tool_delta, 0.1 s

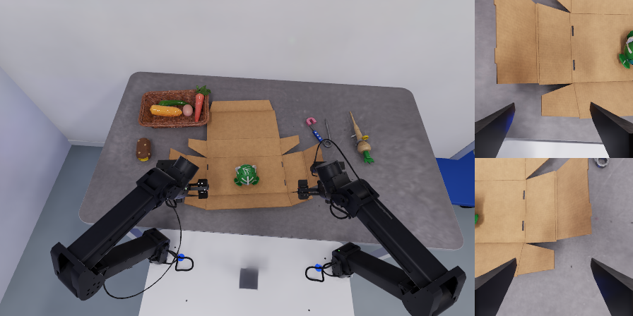R 282 824 368, -2 87 49, 100 1 3, 88. L -155 831 358, 6 93 37, 100 -7 2, 88. Camera 957, 1 86 50, 100 -2 0

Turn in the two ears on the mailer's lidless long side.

R493488506500481498500 L488507503506481500500
